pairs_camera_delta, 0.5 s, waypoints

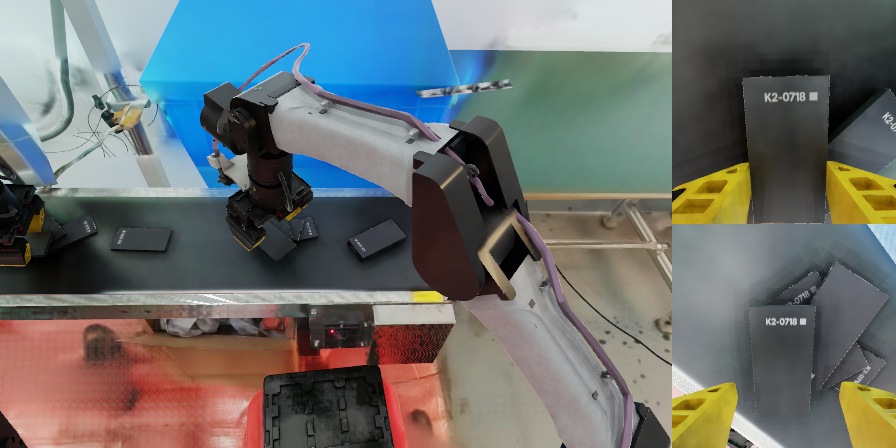R -102 3 657, -13 53 84, 68 -57 47, 64. L -492 30 667, -14 54 83, -5 -84 53, 43. Camera 577, 3 -62 -78

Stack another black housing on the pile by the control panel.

R: position x=-8 y=+5 z=+11 rotation rx=+0.4 ry=-0.5 rz=+1.1 grip=-1 | L: position x=+0 y=+0 z=+0 rotation rx=+0.0 ry=+0.0 rz=+0.0 grip=-10
